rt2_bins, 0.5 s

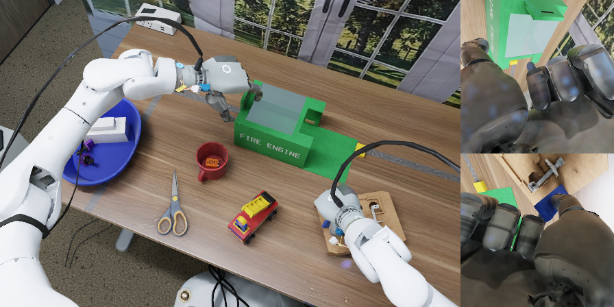R 482 -115 92, 17 -35 -92, -87 -49 2, 8, tips -50 -153 230, -49 -168 230, -23 -142 136, -2 -144 133, 17 -151 126. L 630 179 227, 21 -7 -98, 85 -49 22, 67, tips -86 126 221, -88 205 222, -45 148 126, -24 150 123, -4 157 116. Camera 111 14 1034, 43 16 -89, 35 -94 0

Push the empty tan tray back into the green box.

0 91 126 128 127 129 199 255 128 128 128 128 128 128 128 128 128 128 128 128 128 128 128 173 140 117 114 159 181 25 126 122 127 125 135 127 128 128 128 128 128 128 128 128 128
